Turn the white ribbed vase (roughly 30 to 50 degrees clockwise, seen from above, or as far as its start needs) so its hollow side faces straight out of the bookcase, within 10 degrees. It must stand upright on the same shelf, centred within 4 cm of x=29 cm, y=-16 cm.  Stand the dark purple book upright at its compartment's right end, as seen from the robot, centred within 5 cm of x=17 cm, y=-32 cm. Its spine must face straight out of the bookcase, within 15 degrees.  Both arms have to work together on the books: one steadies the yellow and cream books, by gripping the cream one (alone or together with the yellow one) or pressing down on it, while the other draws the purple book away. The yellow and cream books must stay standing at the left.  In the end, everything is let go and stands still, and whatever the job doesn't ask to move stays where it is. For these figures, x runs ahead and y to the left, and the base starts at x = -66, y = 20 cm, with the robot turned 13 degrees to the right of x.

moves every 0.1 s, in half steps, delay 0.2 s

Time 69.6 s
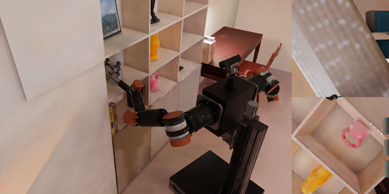C534 R635830730445465576581496558070e762791708 L438720686526514596403500526039e491767575 E500535

L493506502
L499508502
L500510500
L500508500
L500506500e514514508
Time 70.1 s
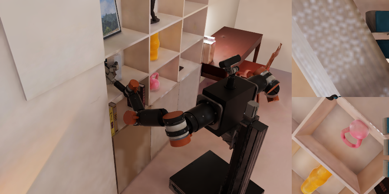C534 R635830730445465576581496558070e761791708 L435721688531514594405500532039e491766577 E500535

L500504500e512514507
hold
hold
hold
hold
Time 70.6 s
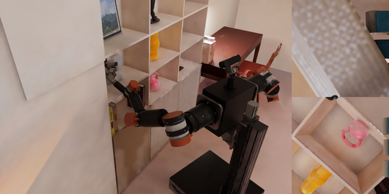C534 R635830730445465576581496558070e761791708 L435722687531514594405500532039e493768577 E500535

hold
L500500500500500500540
L502500501500500500540
L500500500500500500528
L500500500500500500516
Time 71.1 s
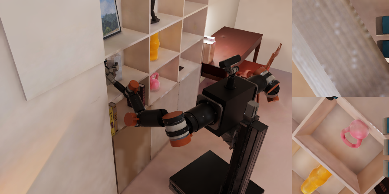C534 R635830730444465576581496558070e761791708 L435722688531514594405500532062e493769577 E500535

L500500500500500500507
hold
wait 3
L503500500
L505500497
L503500492
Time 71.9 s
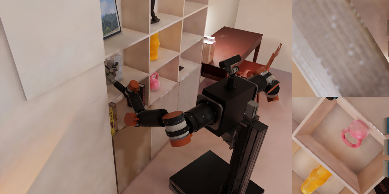C534 R635830730445465576581496558070e761791708 L435722688531514594405500532083e493769577 E500535

L501498483
L497496475e492526481
L492498468e492526478
L490500464501496498500
L487502462502492501500
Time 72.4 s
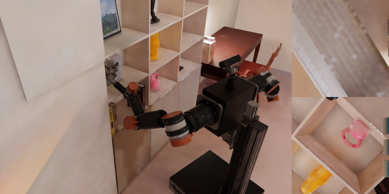C534 R635830730445465576582496558070e762791708 L435722684531514594405500532083e491773573 E500535

L485504460500492500500
L503504461500488500500
L520502462500484500500
L536504467500484500500
L549500467500482500500
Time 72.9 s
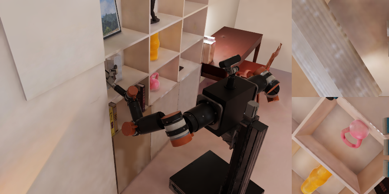C534 R635830730445465576581496558070e762791708 L434722673522514597402500522084e489779566 E500535

L537502479500486500500
L527500485502492501500
L513502493
L504500501e494496495
Le492494497
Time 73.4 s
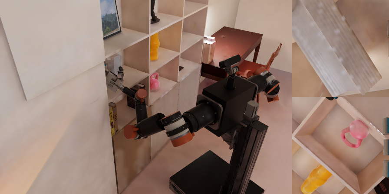C534 R635830730445465576581496558070e762791708 L442722666509514599400500509084e492785565 E500535

hold
hold
hold
hold
hold
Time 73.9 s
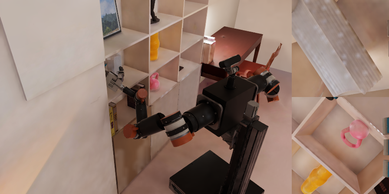C534 R635830730445465576581496558070e762791708 L442722666509514599400500509084e492784565 E500535

hold
hold
hold
hold
hold
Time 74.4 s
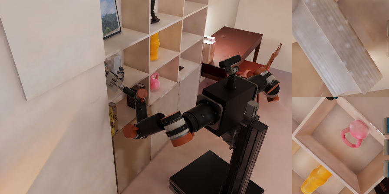C534 R635830730445465576581496558070e762791708 L442722666509514599400500509084e492784565 E500535

hold
hold
hold
hold
hold
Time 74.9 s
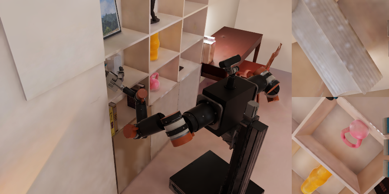C534 R635830730445465576581496558070e762791708 L442722666509514599400500509084e492784565 E500535

done
